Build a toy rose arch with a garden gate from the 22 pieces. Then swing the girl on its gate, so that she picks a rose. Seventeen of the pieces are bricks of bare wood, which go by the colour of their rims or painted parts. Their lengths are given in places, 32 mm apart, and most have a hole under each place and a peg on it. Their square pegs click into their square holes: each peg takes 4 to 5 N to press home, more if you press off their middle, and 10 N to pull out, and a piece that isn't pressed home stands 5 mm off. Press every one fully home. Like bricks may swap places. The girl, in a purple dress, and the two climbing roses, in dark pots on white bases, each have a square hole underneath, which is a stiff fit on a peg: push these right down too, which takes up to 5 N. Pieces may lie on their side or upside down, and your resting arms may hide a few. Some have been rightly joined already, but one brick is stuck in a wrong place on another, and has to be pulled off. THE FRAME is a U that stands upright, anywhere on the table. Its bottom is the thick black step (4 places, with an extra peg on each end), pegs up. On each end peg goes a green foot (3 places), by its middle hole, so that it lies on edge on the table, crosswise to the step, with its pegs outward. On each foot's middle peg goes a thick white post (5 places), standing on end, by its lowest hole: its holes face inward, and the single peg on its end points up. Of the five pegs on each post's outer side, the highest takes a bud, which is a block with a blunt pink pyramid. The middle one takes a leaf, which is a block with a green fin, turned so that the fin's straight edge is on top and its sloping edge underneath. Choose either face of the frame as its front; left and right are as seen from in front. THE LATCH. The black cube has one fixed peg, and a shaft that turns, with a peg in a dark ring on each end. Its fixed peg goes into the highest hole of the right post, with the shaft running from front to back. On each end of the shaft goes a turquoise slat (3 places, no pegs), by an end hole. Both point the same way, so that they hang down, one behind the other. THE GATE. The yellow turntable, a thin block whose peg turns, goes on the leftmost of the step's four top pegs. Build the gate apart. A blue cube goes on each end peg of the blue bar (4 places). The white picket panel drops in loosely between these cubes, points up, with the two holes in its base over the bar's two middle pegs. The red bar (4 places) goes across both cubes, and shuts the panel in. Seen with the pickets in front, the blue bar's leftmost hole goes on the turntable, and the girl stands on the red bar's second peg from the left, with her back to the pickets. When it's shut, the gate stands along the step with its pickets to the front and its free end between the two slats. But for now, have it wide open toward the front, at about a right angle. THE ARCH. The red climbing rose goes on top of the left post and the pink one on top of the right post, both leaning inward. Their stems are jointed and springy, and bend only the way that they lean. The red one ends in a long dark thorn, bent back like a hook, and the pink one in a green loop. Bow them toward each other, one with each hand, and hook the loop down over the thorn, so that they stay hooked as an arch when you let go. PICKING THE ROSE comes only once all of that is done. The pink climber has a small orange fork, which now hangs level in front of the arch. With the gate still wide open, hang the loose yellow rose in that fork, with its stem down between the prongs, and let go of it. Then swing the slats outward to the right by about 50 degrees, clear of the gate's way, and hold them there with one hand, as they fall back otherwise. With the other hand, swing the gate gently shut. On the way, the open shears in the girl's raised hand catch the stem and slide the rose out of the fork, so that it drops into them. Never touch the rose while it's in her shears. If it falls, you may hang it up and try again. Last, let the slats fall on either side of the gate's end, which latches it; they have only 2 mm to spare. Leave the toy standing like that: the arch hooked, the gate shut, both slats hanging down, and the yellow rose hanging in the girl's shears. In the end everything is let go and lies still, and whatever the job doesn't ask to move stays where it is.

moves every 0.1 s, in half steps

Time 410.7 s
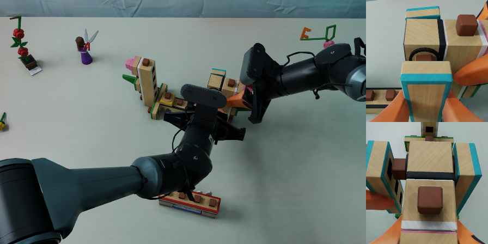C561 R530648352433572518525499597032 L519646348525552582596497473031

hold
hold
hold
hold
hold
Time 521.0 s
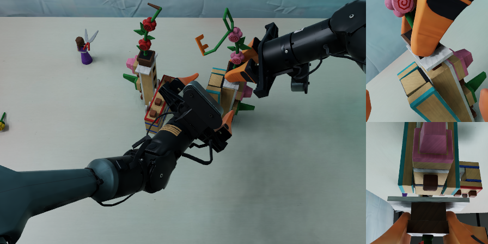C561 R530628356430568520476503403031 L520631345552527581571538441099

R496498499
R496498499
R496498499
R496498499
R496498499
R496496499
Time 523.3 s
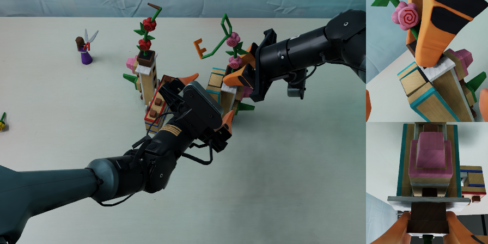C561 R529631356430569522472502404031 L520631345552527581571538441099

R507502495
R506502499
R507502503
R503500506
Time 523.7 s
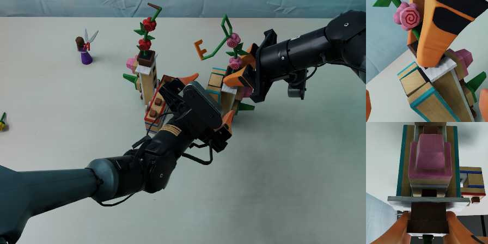C561 R529631356431569522473503404031 L520631345552527581571538441099

R499500506
R499502504
R500504502
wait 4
R500504500
R500506500
R500506500
R500508500
R500508500
R500508500
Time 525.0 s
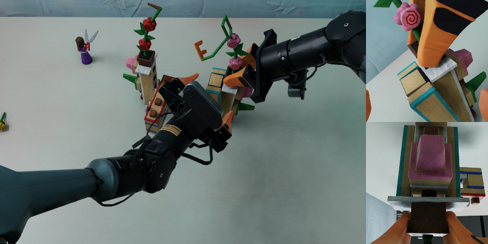C561 R529632356430569522473503404031 L520631345552527581571538441099

R500506500
R500506500
R500506500
R500506500
R500506500
R500506500
R500506500
R500506500
R500506500
R500506500
R502504500
R502504500
R502504498
R502504498
R502504500
R502504498
R502504498
R500504498
R502504498
R502504500
R502504500
R502504498
R502504498
R500494498
R500482498
R500482500
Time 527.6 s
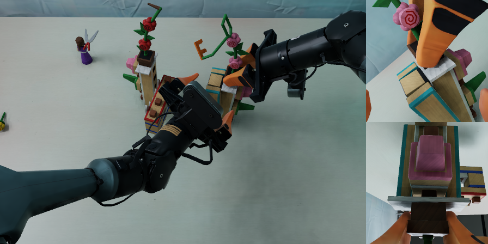C561 R529632356430568522472502404031 L520631345552527581571538441099

R502484502
R500488500
R500492500
R500494500
R500498500
R504498499
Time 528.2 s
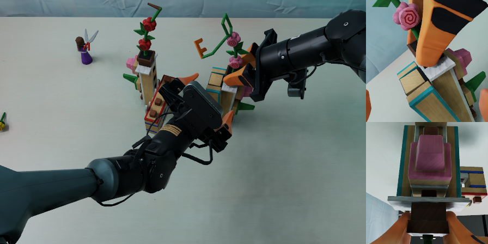C561 R530632356431569522472502404031 L520631345552527581571538441099

R507498497
R507498497
R505498495
R502498498
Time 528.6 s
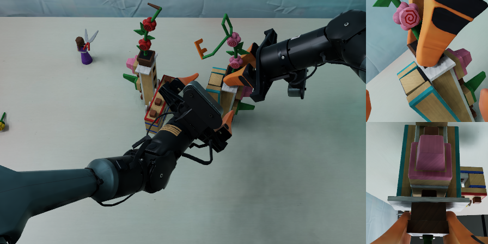C561 R530632356430568522472503404031 L520631345552527581571538441099

R498498498
R494496499
R489496498
R492496501
R494496503
R500498502
R504498501
R508498500
R512498500
R509498494
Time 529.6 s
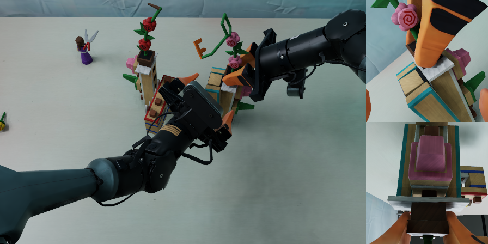C561 R529631357430568522472503404031 L520631345552527581571538441099

R506498491
R503498493
R497498494
R493498493
R491498496
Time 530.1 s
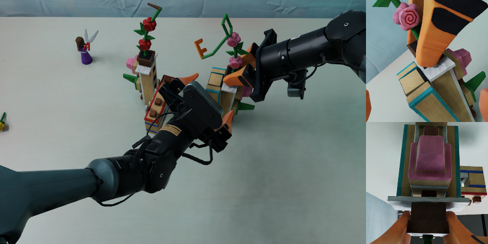C561 R529632356430568522472503404031 L520631345552527581571538441099

R493498497
R497498496
R504498497
R508498499
R506498499
R502500498
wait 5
R502492498
R500484500
R500484500
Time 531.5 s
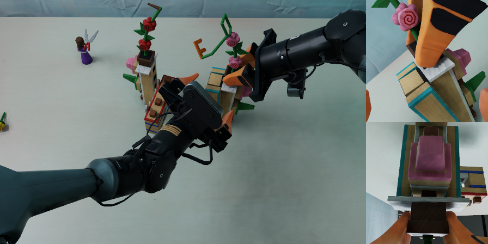C561 R529632356431569522472502404031 L520631345552527581571538441099

R498486500
R498488502
R496492503
R496496503
R496500503
R498498498
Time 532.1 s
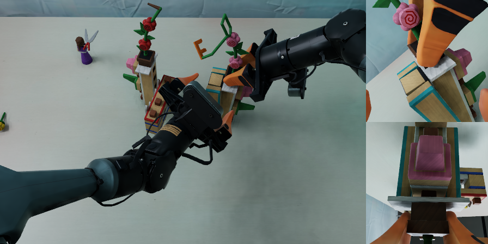C561 R530632356431569522472502404031 L520631345552527581571538441099

R497498493
R497498493
R497498494
R496490503
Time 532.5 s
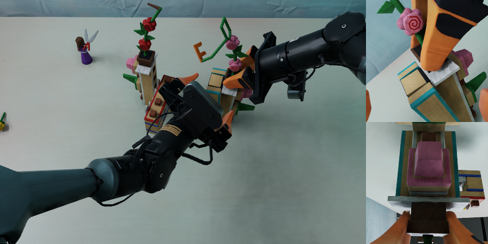C561 R530633356431570521473502404031 L520631345552527581571538441099

R497490507
R498488511
R499488516
R501486514
R502486510
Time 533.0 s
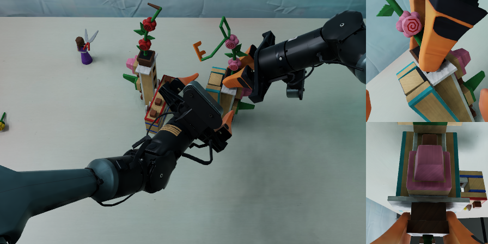C561 R529634357431570520473501404031 L520631345552527581571538441099

R503484504
R502484498
R501484494
R500486492
R495484493
